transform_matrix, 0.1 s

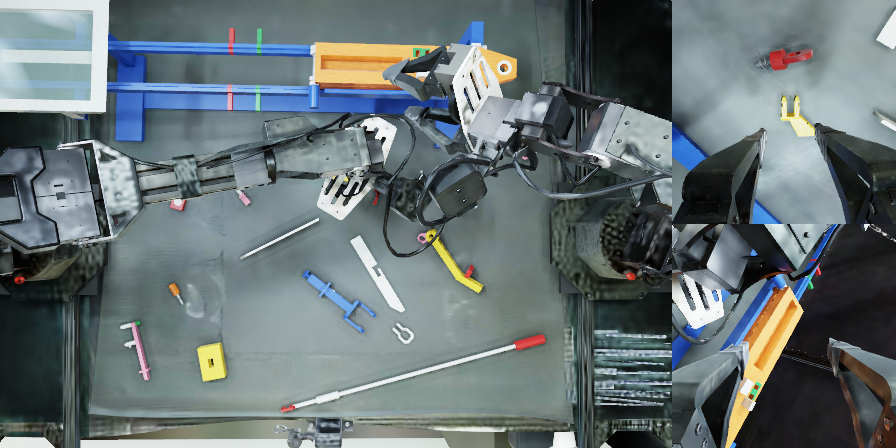R 166 -90 280, 31 73 -61, 45 45 77, 60. L 104 -40 54, -3 -5 -100, -86 52 0, 38. Camera 10 -13 839, 2 0 -100, 0 -100 0
right matrix: -0.839 0.446 0.312 0.166 0.513 0.453 0.729 -0.090 0.184 0.771 -0.609 0.280; gripper: 0.060
left matrix: -0.517 -0.855 -0.028 0.104 -0.854 0.518 -0.050 -0.040 0.057 -0.002 -0.998 0.054; gripper: 0.038

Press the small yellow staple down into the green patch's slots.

right matrix: -0.838 0.447 0.312 0.166 0.513 0.454 0.729 -0.091 0.184 0.771 -0.610 0.280; gripper: 0.061
left matrix: -0.517 -0.855 -0.034 0.103 -0.853 0.518 -0.057 -0.041 0.067 0.000 -0.998 0.041
